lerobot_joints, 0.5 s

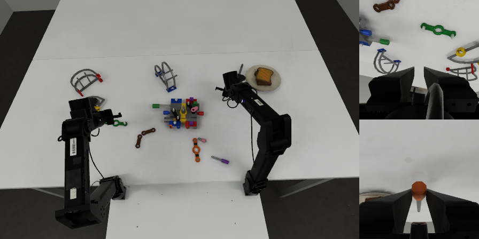R joints 11 104 80 -34 22 29, 452 -265 50, 56 -24 -79, 39 92 0, 22. L joints 12 60 65 -57 15 0, 270 304 174, 64 -15 -75, -1 98 -20, 17. Camera -170 9 908, 49 0 -87, -3 -100 -2
{"right_j1.pos": 10.9, "right_j2.pos": 104.3, "right_j3.pos": 79.5, "right_j4.pos": -33.9, "right_j5.pos": 21.6, "right_j6.pos": 28.6, "right_grip.pos": 25, "left_j1.pos": 11.6, "left_j2.pos": 60.2, "left_j3.pos": 65.2, "left_j4.pos": -57.1, "left_j5.pos": 14.5, "left_j6.pos": 0.3, "left_grip.pos": 20}

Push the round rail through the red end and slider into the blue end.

{"right_j1.pos": 10.9, "right_j2.pos": 103.7, "right_j3.pos": 79.3, "right_j4.pos": -33.1, "right_j5.pos": 22.2, "right_j6.pos": 28.8, "right_grip.pos": 0, "left_j1.pos": 11.6, "left_j2.pos": 60.2, "left_j3.pos": 65.2, "left_j4.pos": -57.1, "left_j5.pos": 14.5, "left_j6.pos": 0.3, "left_grip.pos": 20}
